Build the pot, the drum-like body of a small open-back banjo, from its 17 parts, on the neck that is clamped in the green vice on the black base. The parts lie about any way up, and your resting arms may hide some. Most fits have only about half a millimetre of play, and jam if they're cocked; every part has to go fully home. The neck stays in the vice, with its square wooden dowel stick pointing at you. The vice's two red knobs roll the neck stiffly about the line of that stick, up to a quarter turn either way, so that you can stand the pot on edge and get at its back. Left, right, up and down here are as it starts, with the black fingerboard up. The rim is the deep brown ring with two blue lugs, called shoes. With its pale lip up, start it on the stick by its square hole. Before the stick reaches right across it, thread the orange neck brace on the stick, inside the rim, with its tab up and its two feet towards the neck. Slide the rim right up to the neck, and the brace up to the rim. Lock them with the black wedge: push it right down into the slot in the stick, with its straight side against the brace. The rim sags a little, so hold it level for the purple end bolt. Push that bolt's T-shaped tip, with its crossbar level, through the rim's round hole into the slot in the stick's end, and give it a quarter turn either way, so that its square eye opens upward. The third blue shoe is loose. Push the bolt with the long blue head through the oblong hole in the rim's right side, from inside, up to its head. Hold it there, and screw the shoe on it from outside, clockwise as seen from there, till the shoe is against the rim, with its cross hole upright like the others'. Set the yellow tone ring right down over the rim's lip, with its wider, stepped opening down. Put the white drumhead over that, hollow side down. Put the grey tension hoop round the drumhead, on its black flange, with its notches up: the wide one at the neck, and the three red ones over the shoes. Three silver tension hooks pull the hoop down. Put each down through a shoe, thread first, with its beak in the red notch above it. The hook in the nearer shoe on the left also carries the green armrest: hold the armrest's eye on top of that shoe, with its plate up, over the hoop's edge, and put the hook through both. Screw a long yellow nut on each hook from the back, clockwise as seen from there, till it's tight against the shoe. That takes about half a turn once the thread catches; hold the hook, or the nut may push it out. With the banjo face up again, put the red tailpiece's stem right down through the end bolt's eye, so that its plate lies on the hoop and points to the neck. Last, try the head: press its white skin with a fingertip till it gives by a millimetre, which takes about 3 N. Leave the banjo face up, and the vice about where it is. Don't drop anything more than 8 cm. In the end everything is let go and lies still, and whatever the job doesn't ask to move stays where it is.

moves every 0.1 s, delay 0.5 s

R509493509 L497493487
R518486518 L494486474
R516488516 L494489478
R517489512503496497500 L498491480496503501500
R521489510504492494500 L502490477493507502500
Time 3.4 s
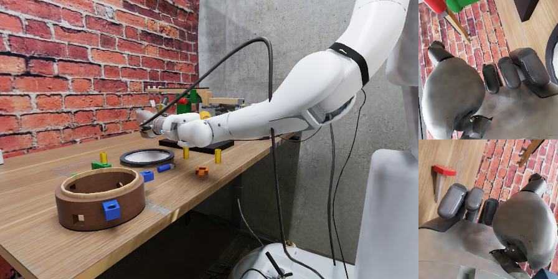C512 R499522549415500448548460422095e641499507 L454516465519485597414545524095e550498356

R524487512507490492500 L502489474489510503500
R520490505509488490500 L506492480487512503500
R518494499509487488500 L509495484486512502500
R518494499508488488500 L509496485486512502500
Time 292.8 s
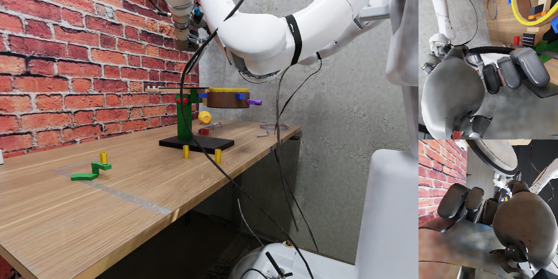C512 R504439502467571438583553517023e613459535 L499453479582519555447563557014e525481369

R496508493
R498505496
R498504496
R498504495
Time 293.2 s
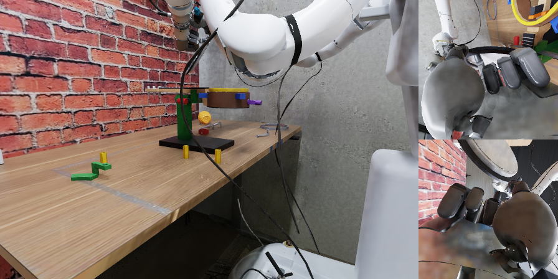C512 R502444498467571437583553517023e613461534 L499453479582519555447563557014e525481369

R497506494
R497506494499500500500
R498504495
R500502497
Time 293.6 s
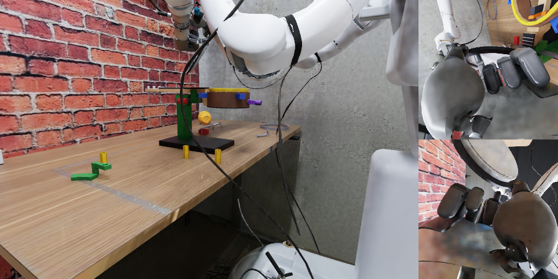C512 R500447496468571437583553516023e612463533 L499453479582519555447563557014e525481369

hold
hold
hold
hold
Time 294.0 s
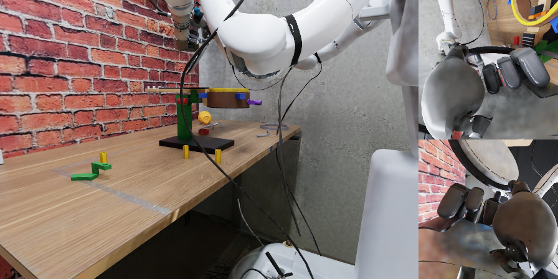C512 R499449494467570437583553516023e612464532 L499453479582519555447563557014e525481369

R500500499500500500475
R500500500500500500475
hold
hold
hold
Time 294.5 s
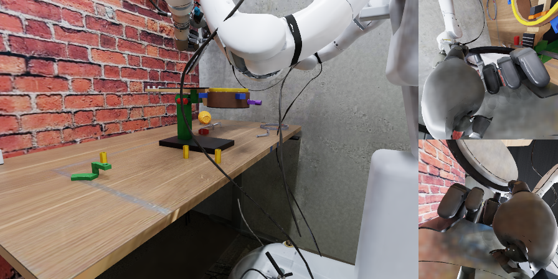C512 R499449494468570437583553516023e612464532 L499453479582519555447563557014e525481369

hold
hold
hold
hold
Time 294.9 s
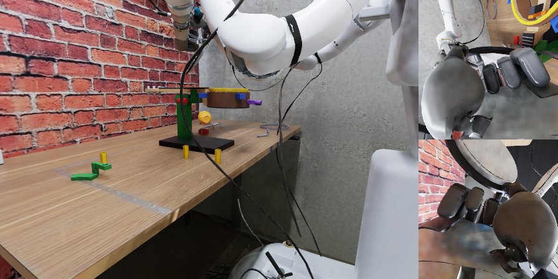C512 R499449494468570436583553516003e612464532 L499453479581519555447563557014e525481369

hold
L500500500500500500523
L500500500500500500523
L500500500500500500517
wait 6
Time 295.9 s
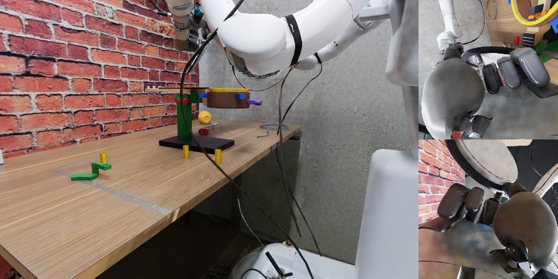C512 R499449494468570436583553516003e612464532 L499453479581519555447563557032e525481368

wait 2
L492498494
L485497490
L482496489
L489497494
L492498495
L492498495
L491498494
L492498495
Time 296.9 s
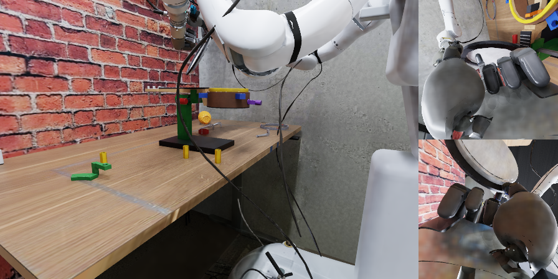C512 R499449494468570436583553516003e612464532 L496453477581519555447563557032e524480367

L493498495
L493498496e497493491
L493498496e497493491
L494500497
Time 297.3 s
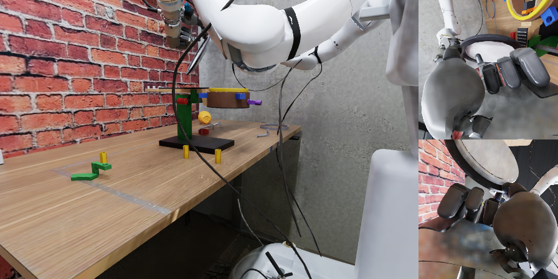C512 R499449494468570436583553516003e612464532 L492452474581519555447563557032e523478366

L498501499
hold
hold
hold
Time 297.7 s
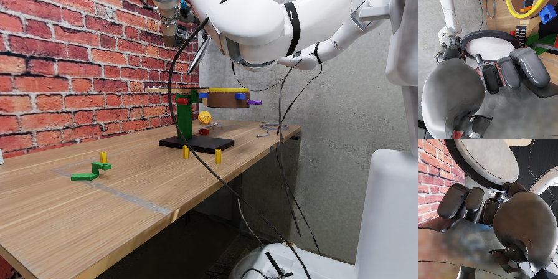C512 R499449494468570436583553516003e612464532 L490451473581519555447563557032e522476364

L509500491500502507500
L517499482499504514500
L522500476498505517500
L522501476497505517500
L525504478495505517500
L527506478495506516500e507488467
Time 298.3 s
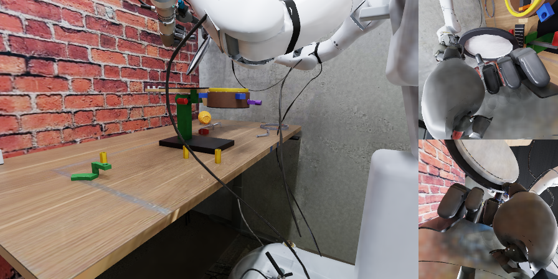C512 R499449494468570436583553516003e612464532 L490451472581520555446562557032e522475362

L528508480495506514500e507487468
L522510484494505512500
L519508488495505510500
L511505493497503506500
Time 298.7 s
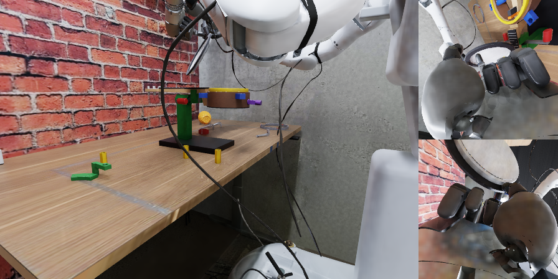C512 R499449494468570436583553516003e612464532 L498451463578540548437551559032e524474353

L509504494498502504500
L509505494498502504500e503490487
L510504494498502504500e503488485
L507504494497502504500
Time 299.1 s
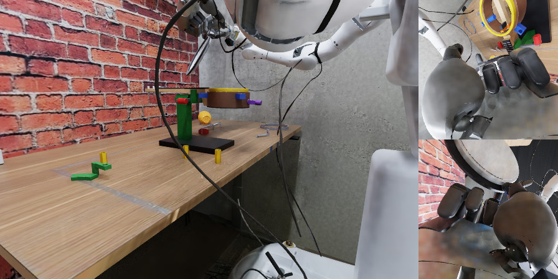C512 R499449494468570436583553516003e612464532 L508453456572558538434543561032e527470343

L507503495498502503500
L506503496498501503500
L506503496498501503500
L506503496498502503500
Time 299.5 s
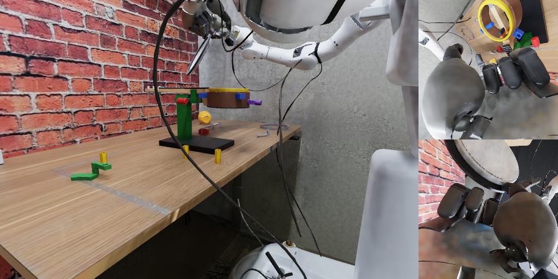C512 R499449494468570437583553516003e612464532 L512455454570563533433540563032e528467339

L504502497
L502501499e502494493
Le502494494
hold
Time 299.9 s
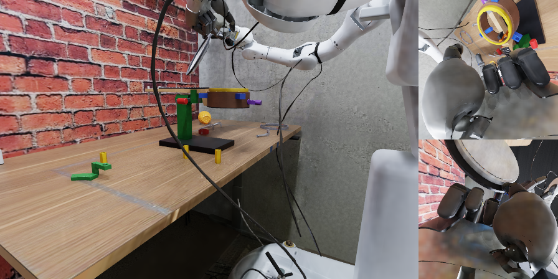C512 R499449494468570437583553516003e612464532 L515456452568567530433539563032e528465336

hold
hold
hold
hold
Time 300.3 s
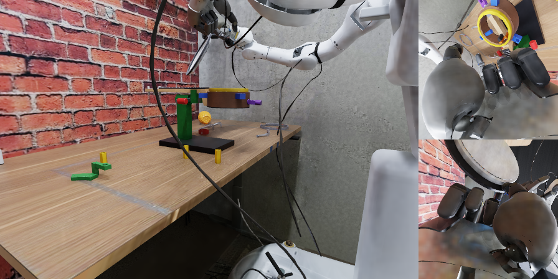C512 R499449494468570437583553516003e612464532 L516456451567569528433539563032e529463335

hold
R499500500494501494500
R498501500489502488500
R498504499487501486500
R499506498487501486500
R498505499487501486500
R499505499487500485500
R499505499487500485500
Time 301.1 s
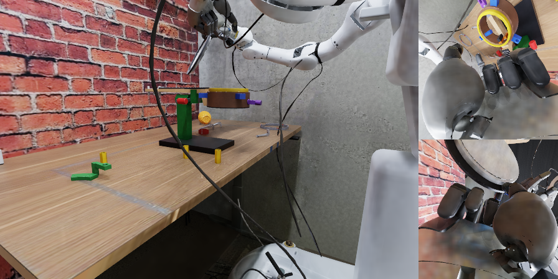C512 R499448494470568433586549512003e613464532 L516457451567569528433539563032e529463334

R499505499487501485500
R499506499488501485500
R500507499488500485500
R500508500488500485500
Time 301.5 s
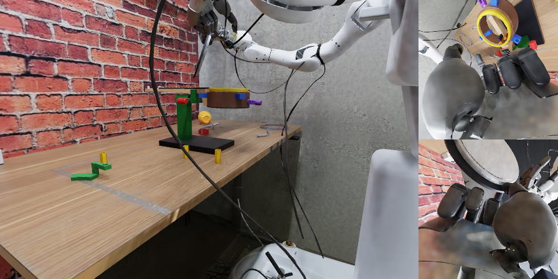C512 R498449494484557420595530502003e615466532 L516457451567569528433539563032e529463334

R499509500489501484500
R499510500490501484500
R500509499490501484500
R500510500490501483500
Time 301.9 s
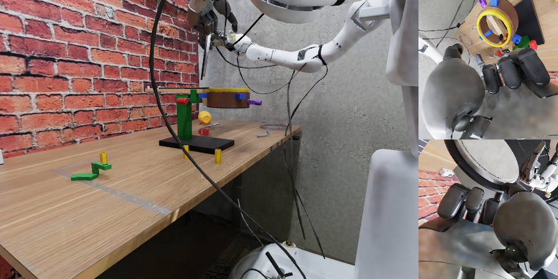C512 R497450494493546412599512498003e617467533 L516457451567569528433539563032e529463334

R500511500490501483500
R500511500491502483500
R500511500491502484500
R501511500492502484500
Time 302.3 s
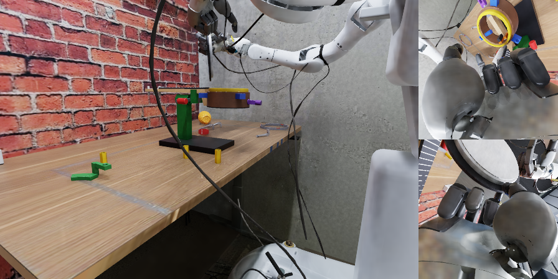C512 R497453494500532405599489497003e619467533 L516457451567569528433539563032e529463334

R500512500492502483500
R501511500492502483500
R502511500492503483500
R502512501492503483500
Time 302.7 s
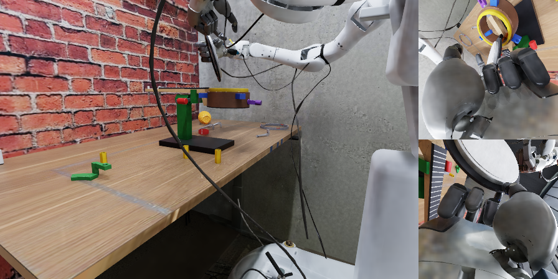C512 R497458494505518402593464498003e621466534 L516457451567569528433539563032e529463334

R503512500493503483500
R503511501493504482500
R504512501494504482500
R504511501494503483500
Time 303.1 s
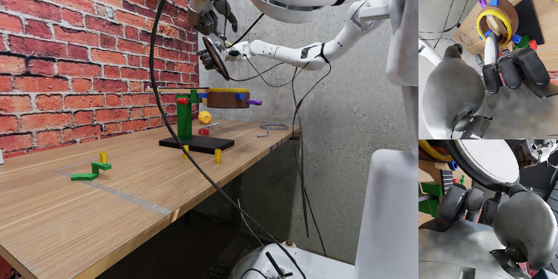C512 R498463494504505400582443501003e621465535 L516457451567569528433539563032e529463334

R504511501495504483500
R504512501496504482500
R505512500496504482500
R506512501497504482500
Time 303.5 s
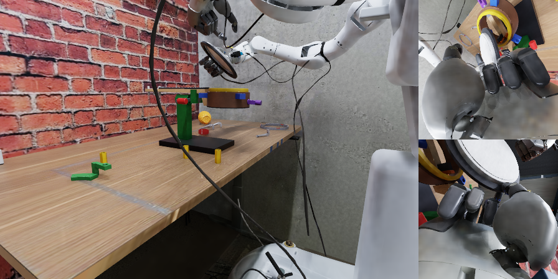C512 R499469493499493400564424505003e621463536 L516457451567569528433539563032e529463334

R507514501499504482500
R508515501501503482500e490483504
R509516501502502482500e489478505
R510521504506501483500
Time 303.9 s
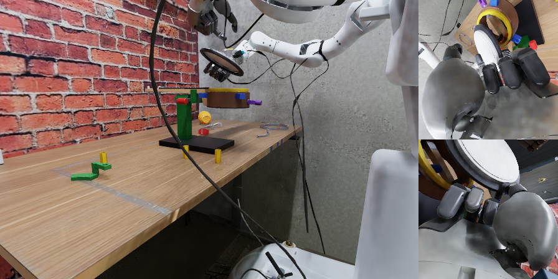C512 R502474493491488401543410507003e619461536 L516457451567569528433539563032e529463334

R509520504507500486500
R506514501505499489500
R503513502504500493500
R501512503503500497500
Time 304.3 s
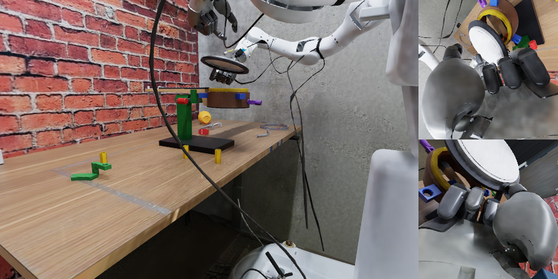C512 R505481493484490402519402507003e616457536 L516457451567569528433539563032e529463334

R501510501e503491503
R500508500e504488504
R502509501
R501508501501500499500
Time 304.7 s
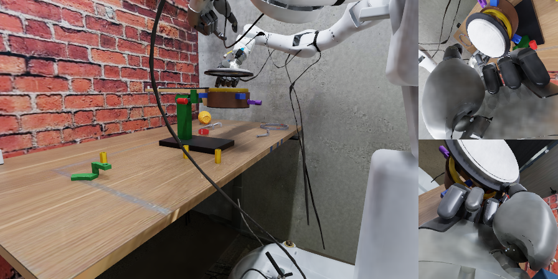C512 R509488493483500401500400500003e612450538 L516457451567569528433539563032e529463334

R501507499
R500505499e500489502
R500503500e500488503
hold
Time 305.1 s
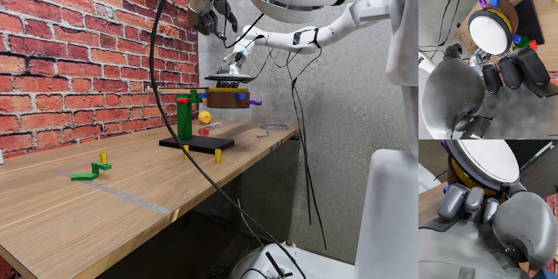C512 R509492494483502401499400499003e612447539 L516457451567569528433539563032e529463334

hold
hold
hold
R498502499503500501500
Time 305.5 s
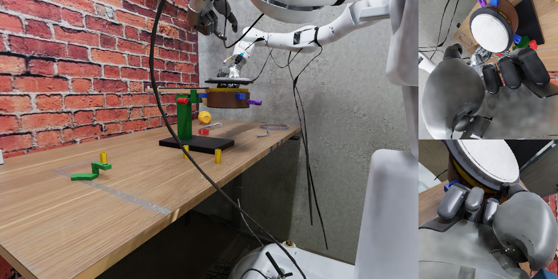C512 R509494493483502401498400498003e613445539 L516457451567569528433539563032e529463334

R498504498506500502500
R499503498505500502500
Re502495502
Re501495501
hold
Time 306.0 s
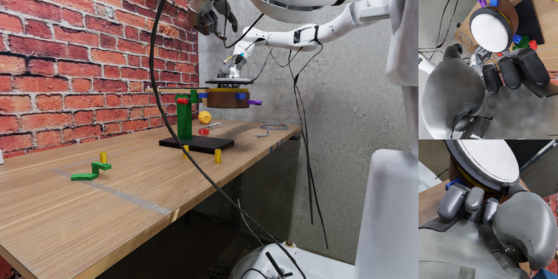C512 R509495494483503401498400497003e613444540 L516457451567569528433539563032e529463334

hold
hold
R500500501
hold
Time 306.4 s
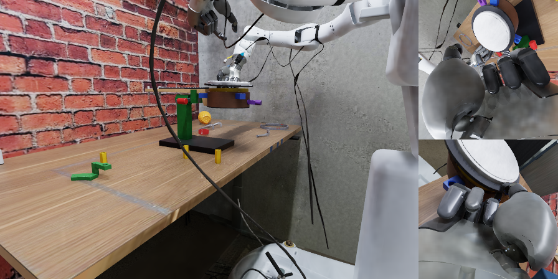C512 R509496493483508402500400492003e614443540 L516457451567569528433539563032e529463334

hold
hold
hold
hold
